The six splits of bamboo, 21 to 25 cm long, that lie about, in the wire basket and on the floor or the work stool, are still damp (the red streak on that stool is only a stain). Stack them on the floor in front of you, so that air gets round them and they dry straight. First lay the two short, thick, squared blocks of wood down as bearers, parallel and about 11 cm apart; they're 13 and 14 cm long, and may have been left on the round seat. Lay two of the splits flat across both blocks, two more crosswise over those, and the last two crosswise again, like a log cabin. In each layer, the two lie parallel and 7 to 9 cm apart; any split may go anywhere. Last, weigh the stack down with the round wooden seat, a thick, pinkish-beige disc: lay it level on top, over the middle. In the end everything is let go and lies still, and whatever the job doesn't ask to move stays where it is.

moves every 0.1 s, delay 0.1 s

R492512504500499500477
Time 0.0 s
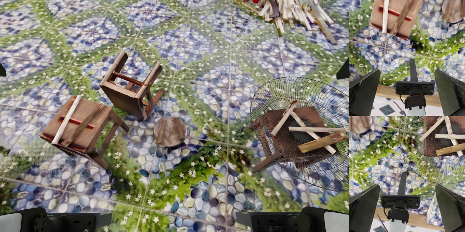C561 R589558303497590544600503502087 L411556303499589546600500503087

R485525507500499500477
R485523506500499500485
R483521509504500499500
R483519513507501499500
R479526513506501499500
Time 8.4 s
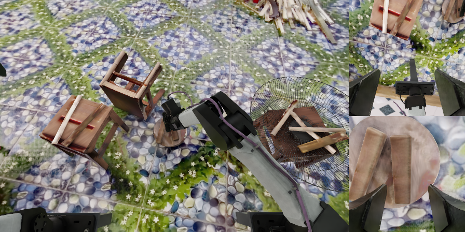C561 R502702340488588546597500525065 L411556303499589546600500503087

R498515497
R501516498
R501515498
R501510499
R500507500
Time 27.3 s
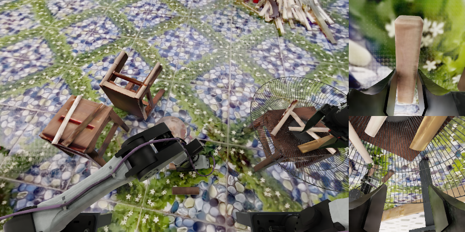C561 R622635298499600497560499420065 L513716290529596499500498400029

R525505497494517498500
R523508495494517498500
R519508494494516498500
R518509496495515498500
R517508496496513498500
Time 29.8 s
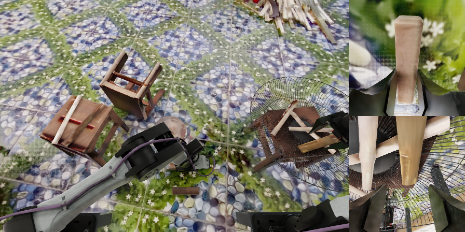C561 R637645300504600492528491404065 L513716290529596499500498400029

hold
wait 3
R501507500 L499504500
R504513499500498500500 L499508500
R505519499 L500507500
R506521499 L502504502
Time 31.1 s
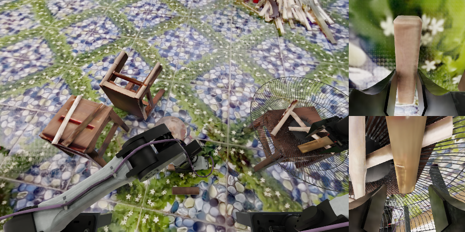C561 R637651299501599489528489405065 L512718289528596498500498400029

R505514503503498498500 L503500502
R505514502502498499500 L502500501
R503512501 L501500501
R503510501 L502500501
R504507502502498499500 L502499501
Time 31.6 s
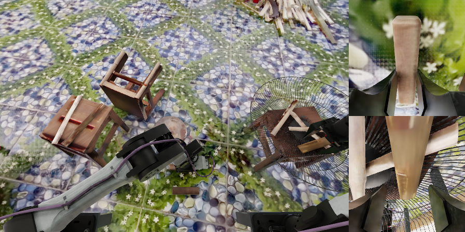C561 R638654299502599489529489405065 L512718290528596498500498400028

R504506503503498498500
R504506503503498498500
R504506502502498498500
R502505501
R501504499
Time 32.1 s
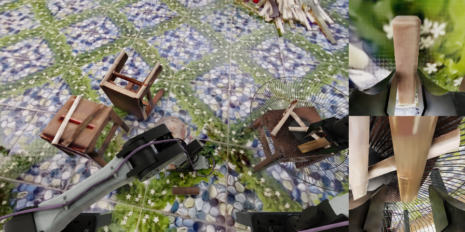C561 R639655300503600491530490405065 L513718290529596498500498400028

R500503498
R499502498
hold
hold
hold
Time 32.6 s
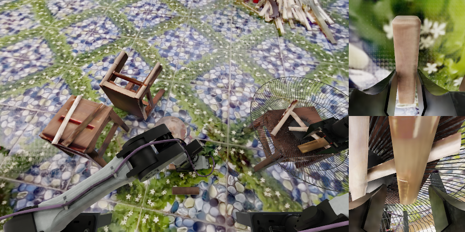C561 R639656300504600491530491405065 L513718290529596498500498400028

R499500500500500500460 L500500501501500500528
R500500500500500500460 L500500501501500500528
R500500500500500500473 L500500501501500500526
R500500500500500500492 L497500499
R500500500500500500492 L496500499
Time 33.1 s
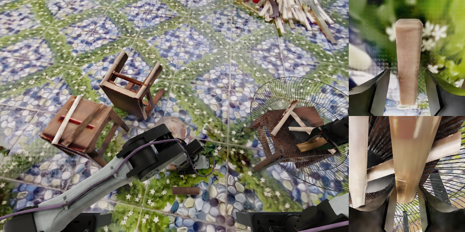C561 R639656299503600491530491405032 L514718291530595499500499400055

R500500500500500500492 L496500498
L496500498
R503493504 L500493501
R506486507 L504486503
R506476507500500500469 L504477503
R505467506 L505468504
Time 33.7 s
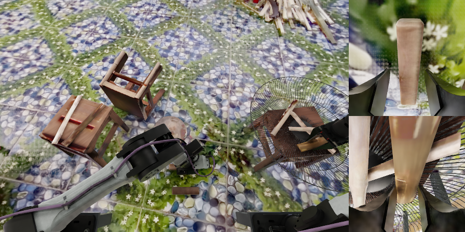C561 R639655300504600492530491405032 L513718291529596500500500400055

R491454499499498501490 L496451507499497501500
R480439494500495502490 L491435513499494501500
R471438492501492501490 L487434517499492500510
R461445490502490501490 L482441522499489500510
R452460487500489502490 L475452520498488501507
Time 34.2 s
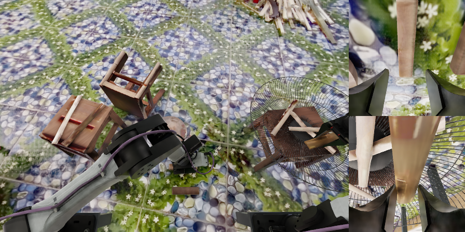C561 R637642299504600492533491406032 L508704291527596499504498400061

R461474489499491503490 L477466511497491503500
R463478489500492503490 L475468507496491503500
R463479490501492502490 L475465509497491503500
R455477488502491501490 L470460511497489503500
R465478495503492500490 L479463513498490501500
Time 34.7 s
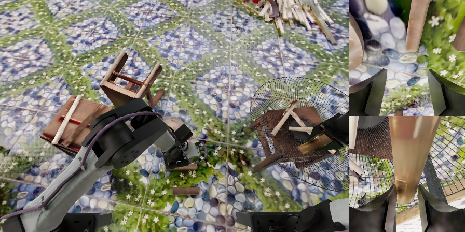C561 R621636293502599489544489411032 L497695294523597498515495401065

R466480496504493500490 L478464514499490501500
R465483494504493501490 L474465511498490502500
R457484490503492501490 L466463509497489503500
R466485496504494500490 L473467509497491503500
R467484497505495500490 L473466510498491503500
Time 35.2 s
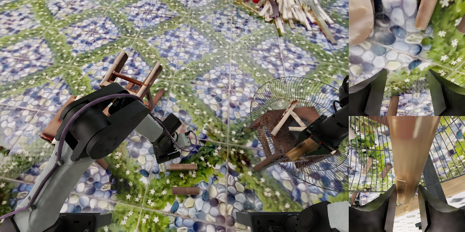C561 R606633288502599489556490418032 L486685299521598499527493404065

R464485495504495501490 L472466509498491503500
R457486491504494501490 L465463508497489504500
R466487495504496501490 L471467508497491503500
R465487494504496501490 L471467508498491503500
R463487492503496501490 L469467505497491503500
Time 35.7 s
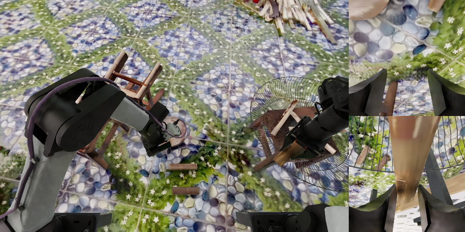C561 R593631285503600492564492424032 L476677304519598501538493408065

R455486488503494501490 L463464504496490504500
R464487490502497502490 L470468505497492503500
R464487488501498502490 L469467505498492503500
R462487485500497502490 L467468502497492503500
R454487481500495502490 L462465502496491504500
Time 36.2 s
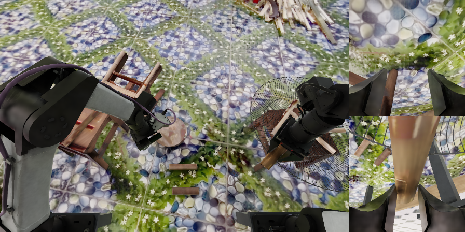C561 R580629282503600495572494431032 L466669307516599501549493413065

R465487484500497502490 L469469503497493503500
R465489484500499502490 L468469503497494503500
R463492483499498502490 L467469503497494504500
R455493480499496502490 L461466505497493504500
R466493483499498502490 L469469505498494503500
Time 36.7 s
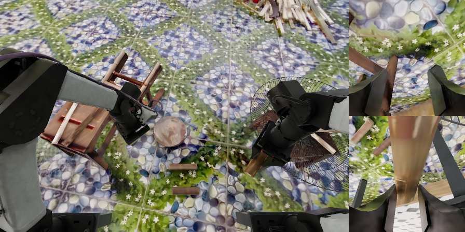C561 R565627278503600496579495439032 L453662310513599500560492420065

R468497484500499502490 L469468508499495503500
R466502484500498502490 L468467510499495503500
R459507483501496502490 L463464513500493503500
R467505490502498502490 L469466513501494502500
R470514494502499503490 L468467511500494503500
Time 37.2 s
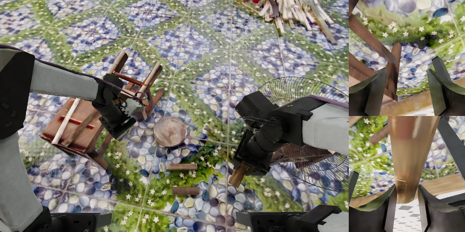C561 R551629271504600495586494449032 L440656312509600499569492428065

R470521495502498503490 L467468511500495503500
R465528493502496503490 L461467512499493503500
R471521497502497503490 L467470509500495503500
R473523501504498505490 L467470509500495503500
R475528502504497505490 L466471508500495503500
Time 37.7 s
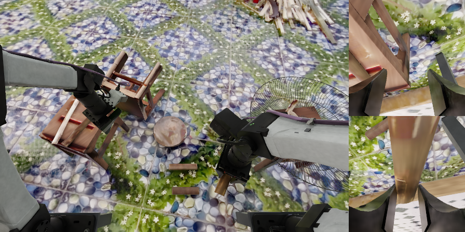C561 R542639267505600494589493455032 L428650317507600499577494436065

R475536499503494505490 L460469512500493503500
R478528501503495504490 L465472510500494503500
R478528504504495506490 L466478507499494503500
R478530505504494506490 L468485504498495503500
R479538502503493505490 L465489504497494503500
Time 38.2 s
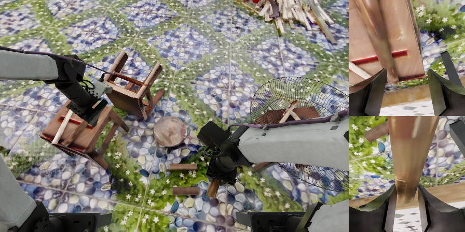C561 R537652266505600495592494462032 L415645322504600502583498444065

R482529501503494505490 L469493502497495503500
R480529503504493506490 L479502497496497502500
R478531504504492507490 L490509493495500501500
R479539502503490505490 L494513494495500500500
R480529504503491505490 L494511496496500500500
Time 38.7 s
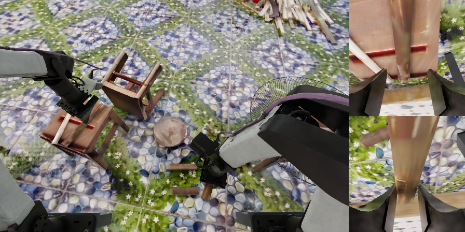C561 R535667263506600495595493470032 L407645324501600502587500450065

R474528509505491507490 L494505498
R471530511505491508490 L494500501
R472538508504490507490 L495497502
R477529506503492506490 L495497502
R477529506503491506490 L495497502
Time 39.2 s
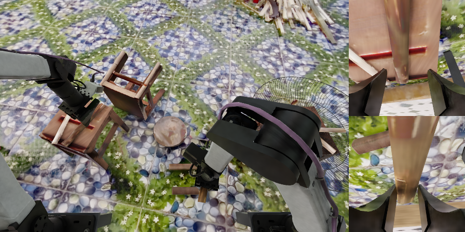C561 R532682262505600496598494480032 L407648323502600499587498451065

R476531507504491507490 L495497502
R476539505503489506490 L497498501
R480530503502491505490
R481527504502492505490 L500500498
R481525506503492505490 L501500497
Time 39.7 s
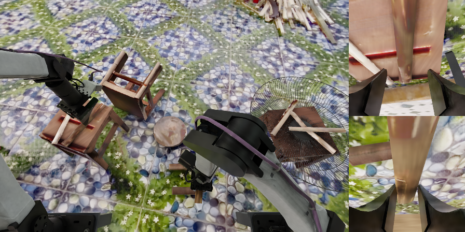C561 R529696262504600497599496489032 L405647324501600500587499450065

R482526505502492505490 L501500497
R485523503502493504490 L501500497
R486518502502494504490 L501501497
R487512503502495504490 L501501497
R487510503501496503490
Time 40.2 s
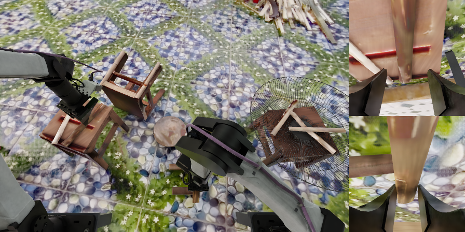C561 R527706262502600499600498496032 L405647324501600500587499450065

R488508504501496503490
R488508504501497503490
R490508502501497502490
R491509501501497502490
R490509502501497502490
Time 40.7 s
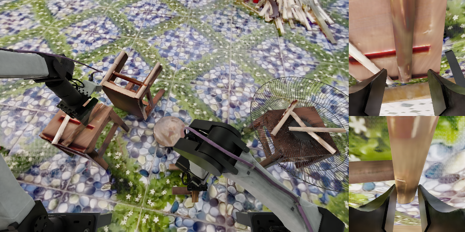C561 R526710263502600499600498498032 L405647324501600500587499450065

R490506502501497503490
R490503503501498503490
R490501503501498503490
R490500502
R491500502
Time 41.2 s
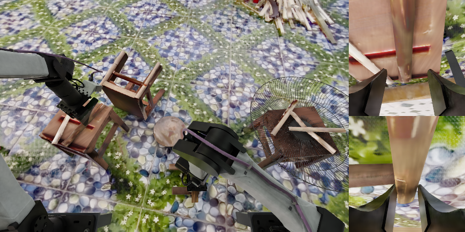C561 R526712263502600499600498499032 L405647324501600500587499450065

R491500502
R492500502
R494500501
R497500500
hold
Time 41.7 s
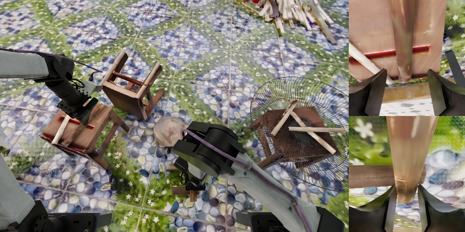C561 R525712263500600500600500501032 L405647324501600500587499450065

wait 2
R499502499500498500490 L499507500
R499504500500496500490 L497514500
R500504499500497500490 L497519501
R502502499 L496520503
R502501499 L496517505
R502500499 L495512506504500501500
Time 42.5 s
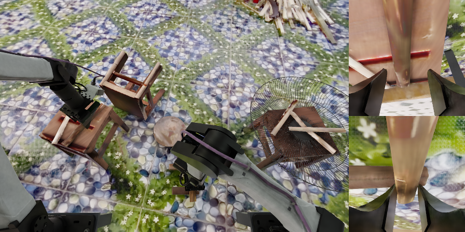C561 R524713263499600500600501504032 L406652322502600496587497450065

R502500499 L495510507504500501500
R502500499 L495510507504500501500
R502500499 L495511506503500501500
R502500499 L496510505
R502500499 L496509505
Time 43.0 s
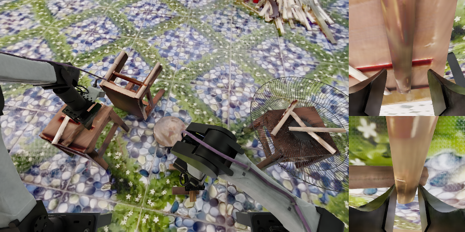C561 R524713263499600500600501504032 L405656322501600497587497450065

R502500499 L496508505
R502500499 L496506505503500501500
R502500499 L496504505
L496503504
L496503504
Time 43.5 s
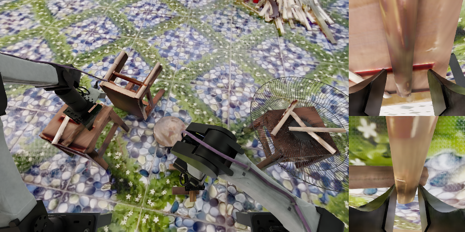C561 R524713263499600500600501504032 L405657323501600497587498450065

L496503504
L497502504
L497502504
L497502503
L497502502
R500500500500500500527 L497502502501500500460
R500500500500500500527 L497502502501500500460
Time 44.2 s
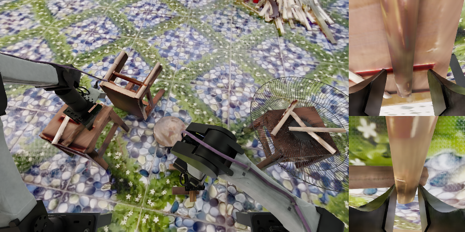C561 R524713263499600500600501504032 L405657323500600498587499450058

R500500501500500500524 L499502502501500499472
L500501501501500500494
L499501501501500500494
L500501501501500500494
L500501501501500500504
R496493502 L499494505501500499490
R493486504 L498487509
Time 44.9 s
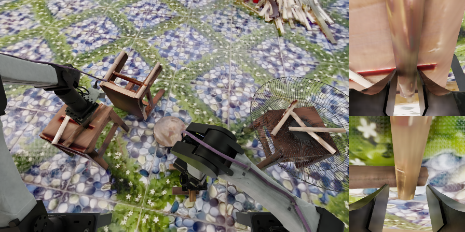C561 R524713263499600500600501504057 L405657323500600498587499450030

R493477504 L498477510
R492468505 L498468511
R497451511500502500500 L509454503501499500490
R503440516501504500500 L521440496500498499490
R509441519501505500500 L533444491501496500490
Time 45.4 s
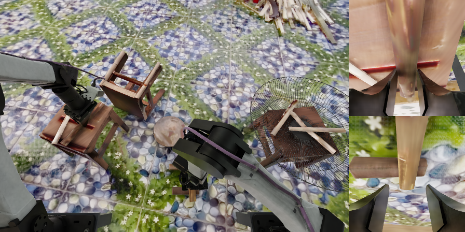C561 R523704264499600501600501504057 L404655324500600498587499451030

R514447522500507500500 L544456487502494500490
R517454520500506499500 L551474478500493499490
R514467513499504498500 L539484479498493499490
R514466513499503499500 L535489485500492499490
R516464516499504499500 L536490491504491500490
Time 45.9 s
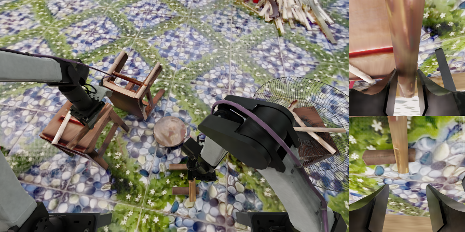C561 R528688272498600502600502495057 L417647317500600495588498453030

R520458519499505499500 L542493489505490500490
R515465516500504500500 L537490495505492500490
R514465515500503500500 L537492498506492499490
R518465512499504499500 L537494499507491499490
R521460515498505499500 L541499493506490499490
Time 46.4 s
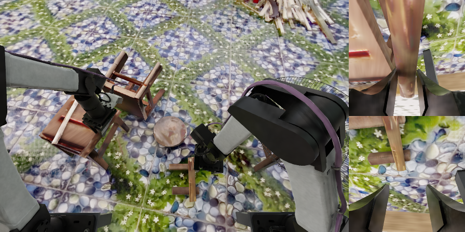C561 R534677279497600503599503488057 L428652310499600494591498458030

R517466514499504499500 L536495496506492499490
R517466513499504499500 L537497498506492499490
R518465512498504499500 L538500497506491499490
R520459516499505500500 L542505493505490499490
R515464516500504500500 L536503493504492499490
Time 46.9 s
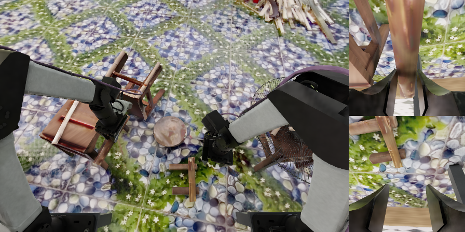C561 R541666285497600503598503481057 L440656305499600496593500463030

R514463517500503501500 L535507492503491499490
R514462519499503501500 L535512490502491499490
R517456522500505501500 L539518485501490499490
R513462520501504501500 L533514486500492499490
R514462517500504501500 L533514487500492499490
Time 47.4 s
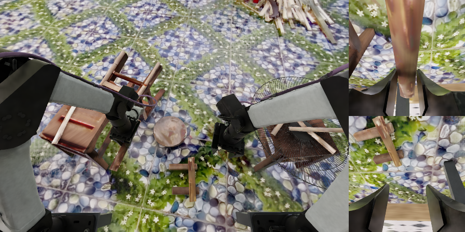C561 R548655292497600504596504474057 L452661301499600499595500468030

R516462516499504501500 L534515488501491499490
R519456520499505501500 L540519485501490499490
R515461519501504501500 L534515487500492499490
R516462517501504501500 L534514488501492499490
R520464515500504501500 L536515490501491499490
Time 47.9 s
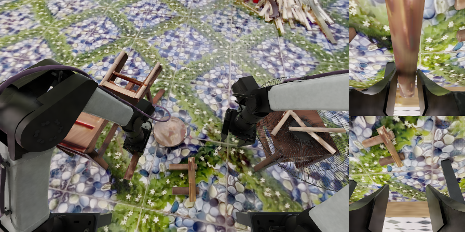C561 R554645300496600504594505467057 L463669294499600498596501473030

R526461519500505502500 L542518489502490498490
R521465518501504501500 L537513492502492498490
R522466517502503501500 L540512495502491498490
R525468516501503501500 L542513497503490497490
R531467519501505502500 L547517494502490497490
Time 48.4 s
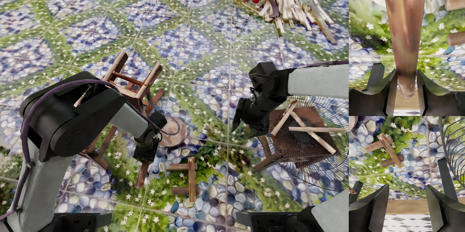C561 R563638306496600504592505461057 L472677288498600497598502480030

R527471518502504502500 L539512492502493498490
R527477514501504501500 L539513491501492498490
R529483511499503501500 L540515492501491498490
R534484515499504502500 L545520491501490498490
R529488513499504502500 L538515491501492498490
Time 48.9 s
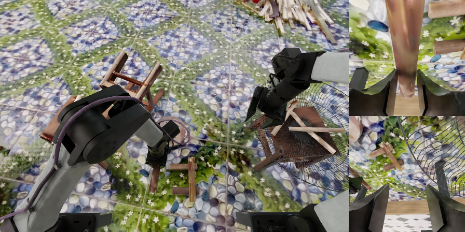C561 R575631314495600507589508454057 L483686284498600498599502486030

R530493511499503502500 L536516490501492498490
R530495509498503502500 L537518491501491498490
R536497514499504502500 L541524490501491498490
R529495511499504501500 L535518490500493498490
R530497510500504501500 L530519491500493499490
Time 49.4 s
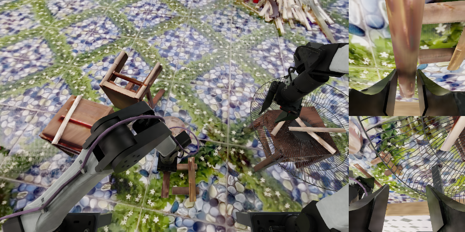C561 R589632320494600507585509448057 L494696280498600499600502491030

R531498510499504502500 L528522493500492499490
R537501514500504502500 L529529493500491498490
R530499510500504502500 L523521492500493499490
R529500509500504502500 L517515493500495499490
R529501510499504502500 L516510498500496498490
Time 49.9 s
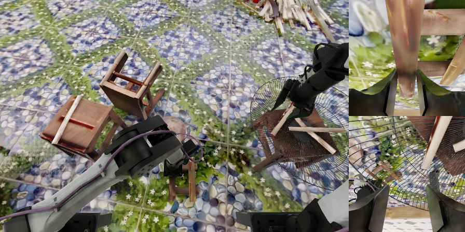C561 R603634324493600508580510441057 L499707277498600499600502497030

R535503515500504502500 L517511501501496498490
R527502509499504502500 L516508500500497498490
R526503506499504502500 L513503499500497499490
R521503505499503502500 L513498499
R520505508499503502500 L514496499
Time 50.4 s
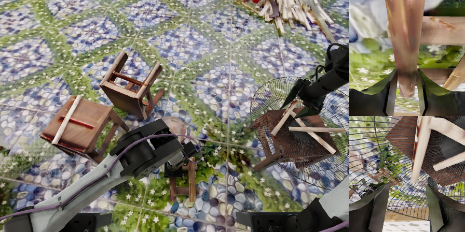C561 R615639329493599508577511437057 L500712277498600499600502499030

R518505506499503502500 L514496499
R516503504499503502500 L514496499
R511499502500502502500 L511496498
R506499501 L504497496
R503499501 L498498496
